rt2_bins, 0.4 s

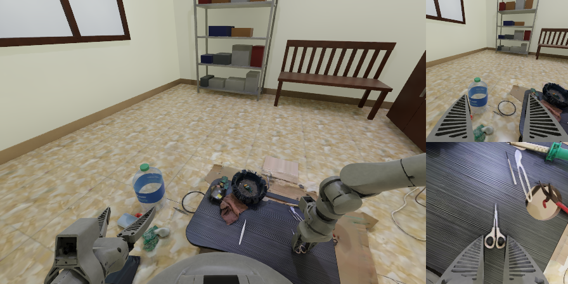R 374 -326 17, 6 0 -100, 3 -100 0, 44. L 341 254 294, 94 -1 -34, 0 -100 3, 119. Base. Camera 37 26 727, 84 -1 -55, -1 -100 1

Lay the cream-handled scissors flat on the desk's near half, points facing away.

0 130 127 139 128 127 128 169 128 128 128 128 128 128 2 128 128 128
